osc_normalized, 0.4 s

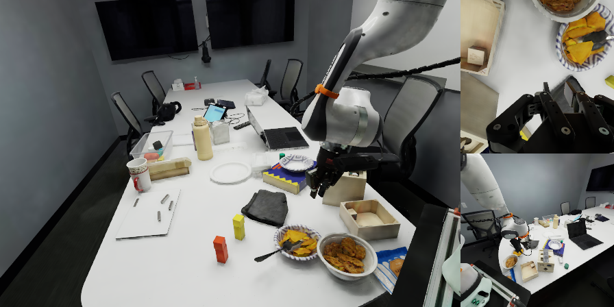R 400 -82 140, 18 15 -97, 41 89 22, 31. Camera 109 562 630, 66 -62 -43, -72 -69 -10

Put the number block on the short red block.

[-0.324, -0.412, -0.210, 0.072, 0.003, -0.258, 0.30]
